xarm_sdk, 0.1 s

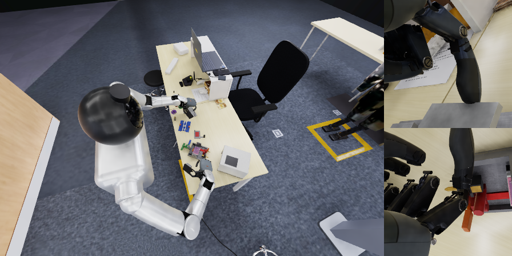R 322 -159 71, -31 13 -94, 39 92 0, 36, tips 22 90 50, 6 150 132, -22 87 78, -43 102 82, -63 120 75. L 469 361 56, 1 13 -99, -100 3 -1, 40, tips 20 -58 59, 15 -142 139, -18 -101 59, -38 -117 63, -56 -130 67. Camera 177 -462 1081, 19 52 -83, 94 -34 0
right.set_servo_cartesian([322.3, -159.1, 70.6, -179.7, -19.9, 156.6])
right.set_gripper_position(297)
right.move_thumb(21.8, 89.8, 50.4)
right.move_index(6.5, 150.3, 132.2)
right.move_middle(-22.4, 86.5, 78.2)
right.move_ring(-43.2, 102.2, 81.5)
right.move_little(-62.8, 119.5, 75.4)
left.set_servo_cartesian([468.7, 360.6, 56.1, -179.7, 7.5, -91.8])
left.set_gripper_position(334)
left.move_thumb(19.8, -58.1, 59.4)
left.move_index(15.3, -141.7, 138.6)
left.move_middle(-18.1, -101.5, 58.8)
left.move_ring(-37.5, -117.3, 63.5)
left.move_little(-55.6, -129.6, 67.2)

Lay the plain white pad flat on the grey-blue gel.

right.set_servo_cartesian([322.3, -159.0, 70.6, -179.7, -19.9, 156.7])
right.set_gripper_position(330)
right.move_thumb(21.8, 90.0, 50.3)
right.move_index(6.5, 149.8, 132.1)
left.set_servo_cartesian([464.5, 346.2, 56.0, -180.1, 7.6, -93.4])
left.set_gripper_position(0)
left.move_thumb(19.7, -57.8, 58.5)
left.move_index(15.2, -141.7, 138.5)
